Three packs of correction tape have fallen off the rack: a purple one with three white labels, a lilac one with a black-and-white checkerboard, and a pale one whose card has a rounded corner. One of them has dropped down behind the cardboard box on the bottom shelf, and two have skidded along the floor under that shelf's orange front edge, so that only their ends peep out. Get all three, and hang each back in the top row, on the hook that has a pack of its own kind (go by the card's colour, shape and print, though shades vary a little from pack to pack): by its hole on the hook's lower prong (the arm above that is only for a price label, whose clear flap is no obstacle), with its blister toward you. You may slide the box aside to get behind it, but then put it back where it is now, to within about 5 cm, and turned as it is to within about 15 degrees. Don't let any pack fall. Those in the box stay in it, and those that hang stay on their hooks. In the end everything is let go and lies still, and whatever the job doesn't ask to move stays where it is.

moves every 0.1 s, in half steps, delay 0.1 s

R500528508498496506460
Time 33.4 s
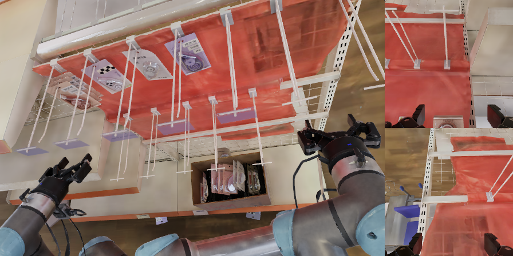C559 R528658314496554584400497498087 L349654306499551586400502497088

R501556517498494512460
R502600528498490520460
R503634539496488526490
R505666547495488536467
R504686556493490544483
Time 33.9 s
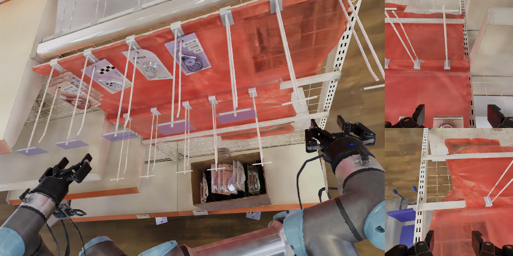C559 R529670317488555583401488493047 L349654306499551586400502497088

R505700560492490548493
R504708564489492549493
R502708563492492546500
R500706563494494542500
R497700560494496540500
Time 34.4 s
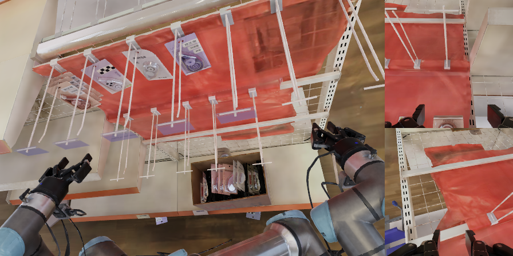C559 R531700327471553580407465490040 L349654306499551586400502497088

R496694555494496540500
R491686550496498541500
R489680545496500541500
R485674537498502541500
R482670532498504541500
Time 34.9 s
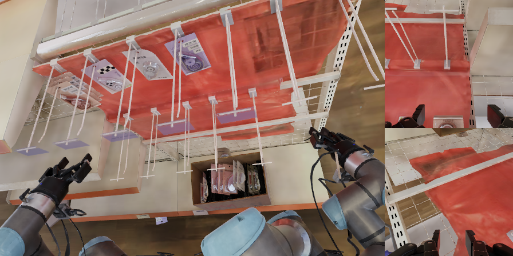C559 R531731335459547578418444490040 L349654306499551586400502497088

R477668527499504539500
R475668522499504539500
R466674521498502535500
R458682523497500532500
R445692523494496525500
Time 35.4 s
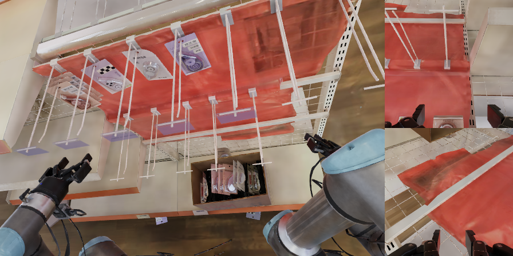C559 R527756339452539578430429492040 L349654306499551586400502497088

R433700522494492521500
R418702517495488511500
R407704512497486503500
R391698501499484489500
R381694493501482477500
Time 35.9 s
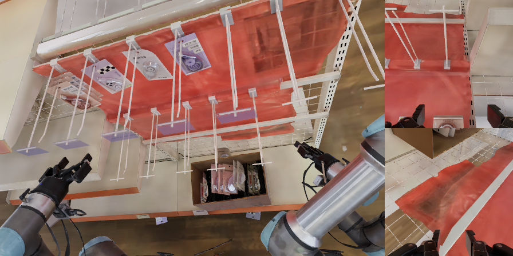C559 R515786342446539575434426490040 L349654306499551586400502497088

R374682481503482461500
R370670473507482448500
R374650466511488436500
R379632464515492429500
R389610460518502428500
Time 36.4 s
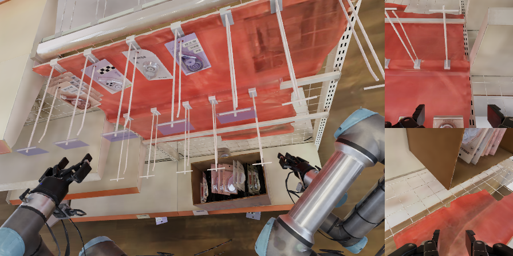C559 R496811339452551572417447481040 L349654306499551586400502497088

R396592456520512427500
R409570450520520433500
R419554444521526437500
R432536434521528446500
R441526424518530453500
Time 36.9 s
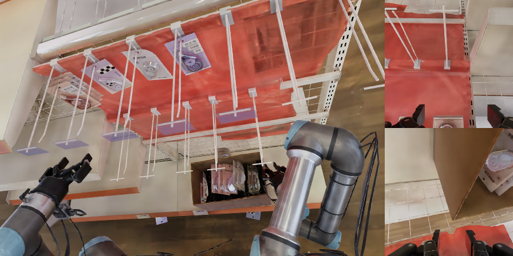C559 R483822332475557578403478485040 L349654306499551586400502497088

R455518420512532460500
R466512419507534462500
R479508437504528474500
R488502457501520482500
R495500475501512490500
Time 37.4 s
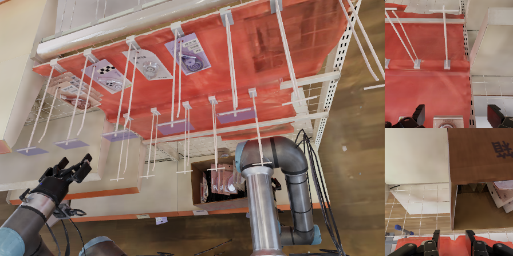C559 R478825321500556583400498501040 L349654306499551586400502497088

R497498489501506496500
R499498496
hold
hold
hold
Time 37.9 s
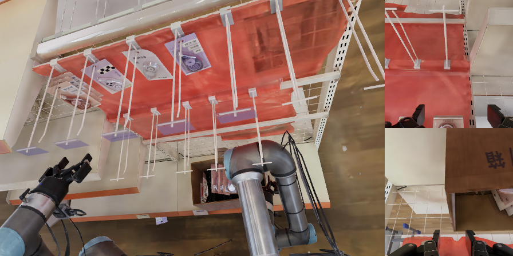C559 R477825320502556583400500503040 L349654306499551586400502497088

hold
hold
R502522513496494499486
R504542522490490499486
R504554528488488498486
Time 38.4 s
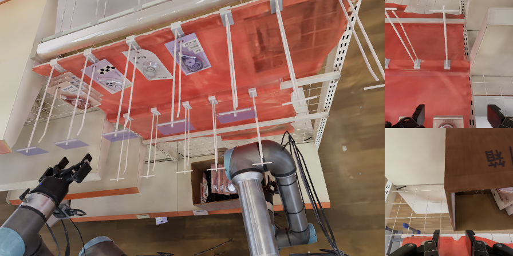C559 R477825321501556583400500502040 L349654306499551586400502497088

R503560526488488498490
R501554523490490499488
R500548521492492500490
R500536515494494500490
R500524508494496500490
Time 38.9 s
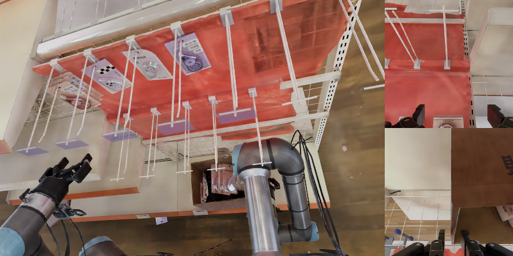C559 R478833325497560580400500496016 L349654306499551586400502497088

R501514502
R500510500
R501506498
hold
hold
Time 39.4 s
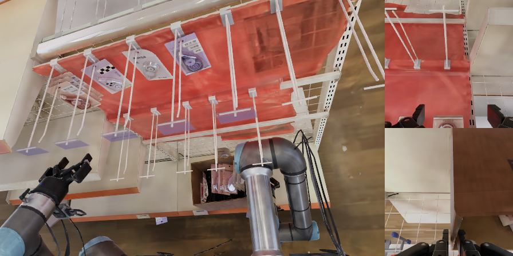C559 R478835325496561579400500495015 L349654306499551586400502497088

hold
hold
hold
R506498500 L481524494499496498488
R515498500498500499500 L462546487497494495488
R525498501496500499500 L434580476495488494488
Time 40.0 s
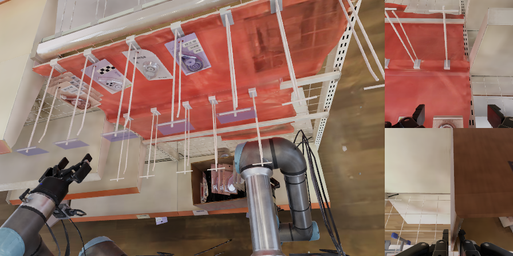C559 R478835325496562578400500495015 L348657306499552585400503496082

R533498502494500500500 L411608469493486494490
R539498501492500500500 L389632460494484498500
R545500503490502499500 L374650454494482500500
R548500502488502498500 L366662447493484508500
R549500502488502498500 L362668444493486515500
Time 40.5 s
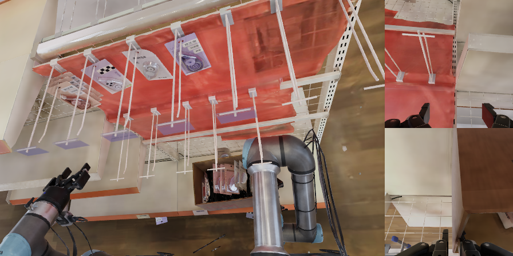C559 R483835325496565576400500495016 L333674301493554584401504489075

R551500503488502498500 L363674442491488522500
R551500503488500498500 L363676442489492528500
R551498503490500499500 L366682445484494533500
R551498503490500499500 L368684448479496535500
R551498503490500499500 L372688453473500534500
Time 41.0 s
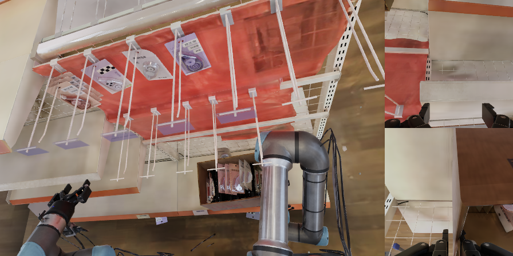C559 R490835325497570572400500495016 L313700294481557580402490484075

R549498502489500501500 L377692459467502532500
R549498502487500500500 L384694463467504528500
R550500500487502500500 L391696465466506523500
R552500501488502498500 L404698465468510522500
R552500501488502498500 L412700465470512518500
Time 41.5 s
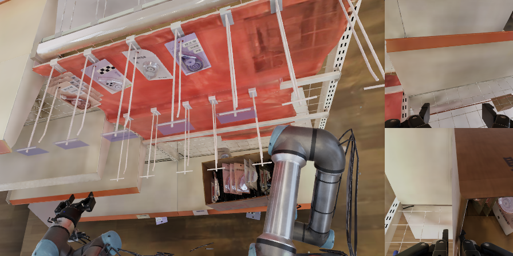C559 R497835325497574567400500495016 L295728289473566570404473489075

R551498503490500499500 L424706462472518517500
R551498503490500499500 L431708460474520517500
R551498503490500499500 L443714460476526516500
R551498503490500499500 L453720456479530515500
R551498503488500498500 L467724457485536514500
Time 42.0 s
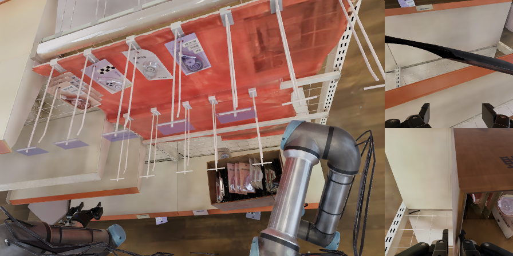C559 R505835325497578563400500495016 L284759283473573563407464503075

R551500503488500498500 L477726458490542514500
R551498503488502498500 L493728460495546511500
R552498501488502498500 L507728462499550510500
R552498501490502499500 L527726466504554507500
R552498501492500500500 L540724470507556506500
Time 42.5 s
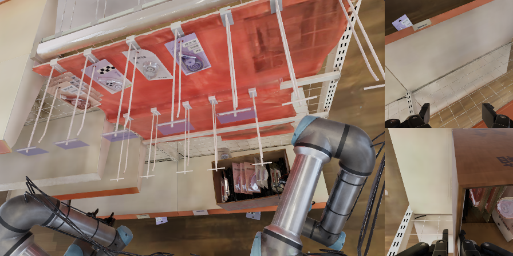C559 R512835325497582558400500495016 L282793278484575565413459526075

R551498503494500500500 L562720483510560507500
R551498503 L577714494512562510500
R551498503496500499500 L598702515509568517500
R553498504 L614692530506574527500
R553500504 L632672554503580539500
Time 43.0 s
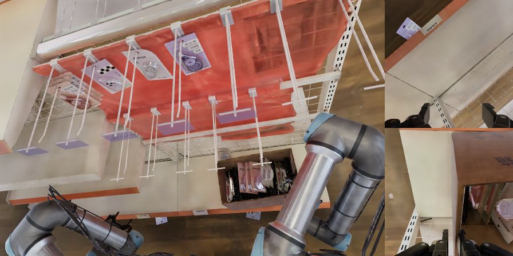C559 R520835326497584555400499495016 L294828278503571570430451553075

R553498504496500499500 L646654571501586546500
R551498503 L654630586502588555500
R551498503 L658610593503590559500
R551498503 L661592603506590564500
R553498504498502499500 L664580608507590567500
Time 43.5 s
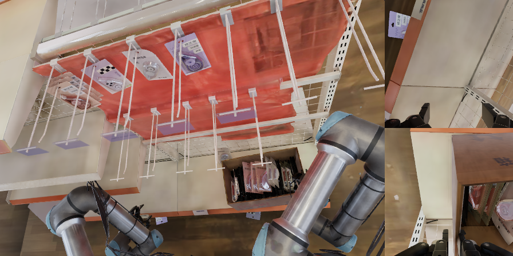C559 R526835326497584554400499495016 L314846290514573567471438573075

R553498504 L668570613510588570500
R553498504 L674564617512586571500
R553498504 L679556621514584573500
R553498504 L683552620515582574500
R553498504 L688546619519580575500
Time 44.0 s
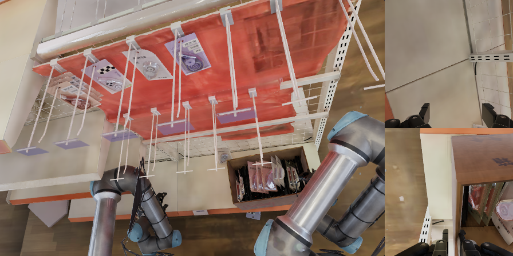C559 R533835326497585553400499496016 L339856307516575564528435570075

R553498504 L691542616521576575500
R553498504 L696540613525574576500
R553498505 L699536608528572580500
R555498506 L703536603532568581500
R555498506 L704534599533566583500
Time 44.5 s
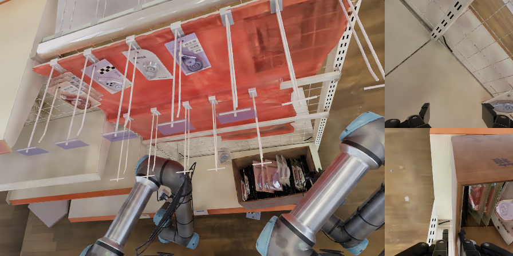C559 R541835326497585553400499496016 L370863326511573568579452539075

R553498505 L708530594535562586500
R551498503 L709528590536558588500
R535498502 L705524583536552588500
R520498502 L700522577534546588500
R510498503 L678516566532538581500
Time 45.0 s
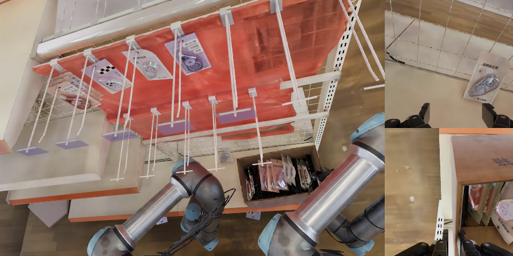C559 R547835326497585553400499496016 L398867339503564577598485509075

R506498502 L659514556528530573500
R503498503 L612508538519520554500
R503498503 L573504522512512535500
R503498503 L541502510507506519500
R505498504 L520502504503502509500
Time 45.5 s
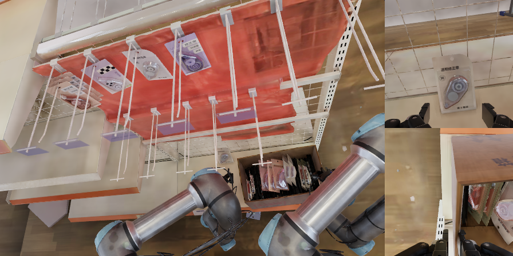C559 R547835326497585553400499496016 L417868346495554584599515496075

R505498504 L508502502
R505498504
R504498501
R504500501
hold
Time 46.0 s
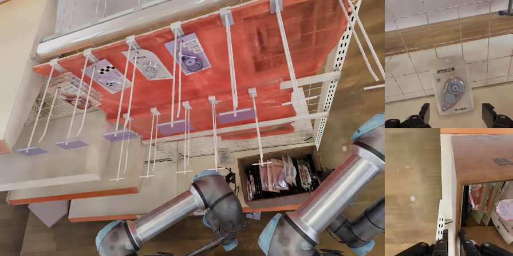C559 R547835327497585553400499496016 L418869346494553584599517496075

hold
R504500501
R504500501
hold
L501512523502500501500
L500524548506498500500
L501542580508498500500
L500554602512496502500
L499558606510496501500
L497556606510496503500
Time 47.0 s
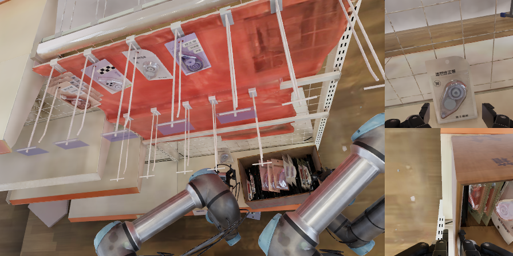C559 R547835327497585553400499496016 L418875357493550587599517498075

L497546587506498502500
L498536570
L496526553
L498520541
L498514527500500500460
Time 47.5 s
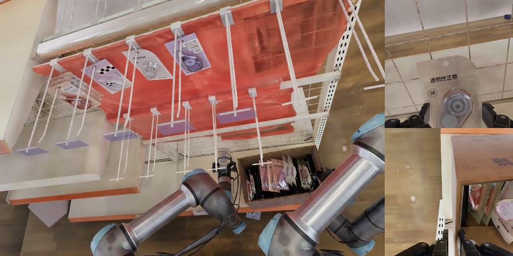C559 R547835327497585553400499496016 L417880367492548587599517499075

L499510518500500500460
L501506511500500500460
L500504506
L501502502499500502460
L501500498499500502460
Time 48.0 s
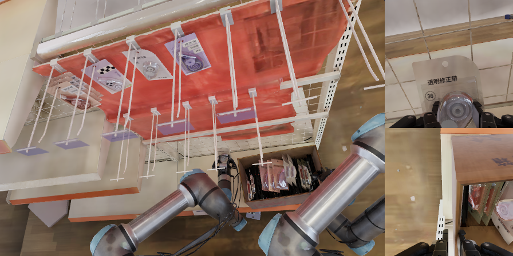C559 R547835327497585553400499496016 L417881369492548588599517499049

L501490490499500502460
L503486484499500502460
L505472470
L506460460
L505448447
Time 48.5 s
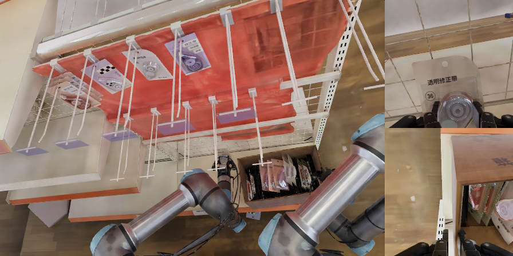C559 R547835327497585553400499496016 L416879366492548587598518499049

L506440439
L504450451
L504462466
L503476482
L504486493
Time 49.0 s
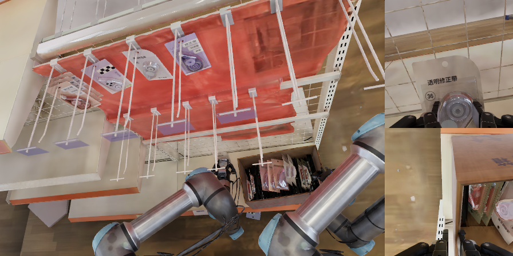C559 R547835327497585553400499496016 L417873359492548587598518499049

L505492497
L504494499
L504496501
hold
hold
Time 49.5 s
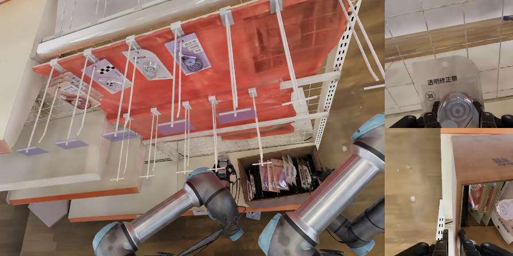C559 R547835327497585553400499496016 L417872359492548587598518499048

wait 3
L499486475504498507490
L497470447506498514490
L495464400507500533490
L495462363506502550490
L495472329502512570490
L496482307499520585490
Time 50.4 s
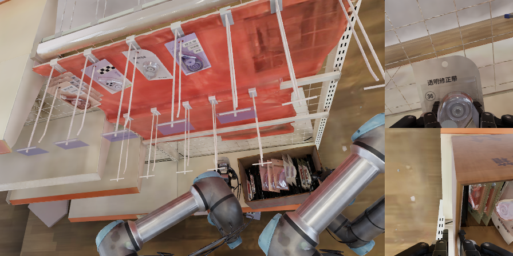C559 R547835327497585553400499496016 L417868346485544588595532500048

L497492296495534593490
L498496293494544596490
L501496289488554595490
L503496288484558593490
L510482286477556585490
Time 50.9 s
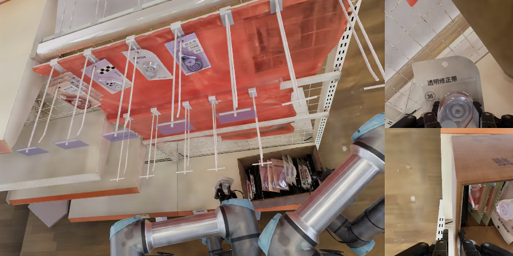C559 R547835327497585553400499496016 L419869311484541590563574477048

L515470283471550577490
L524448288463540560490
L531430292460532544490
L544406304455518518490
L556388314451508496490
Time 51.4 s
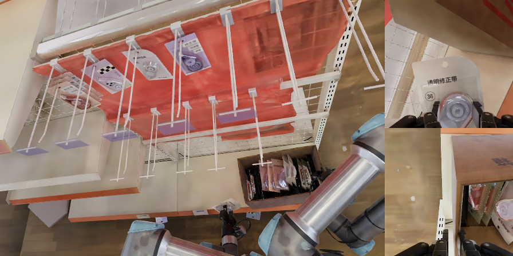C559 R547835327497585553400499496016 L424861280489555583534581452048

L571366342450486470490
L583348364452468450490
L583326406467456444490
L581308441479452444490
L565292478495450448490
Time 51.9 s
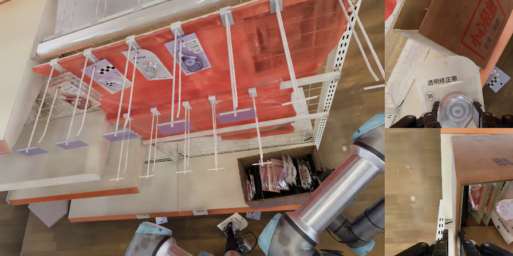C559 R547835327497585553400499496016 L436841261493572569555561443048

L548282506506450454490
L536276526512452460490
L526274537515454465490
L518272543513458471490
L513272546510460474490
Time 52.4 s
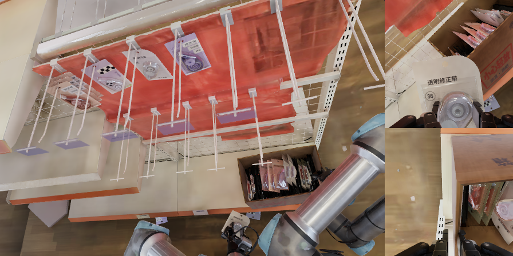C559 R547835327497585553400499496016 L444808263492571570579547461048

L506272543509464478490
L500272542508466481490
L493274538508470486490
L487274536508472488490
L483272530507474490490
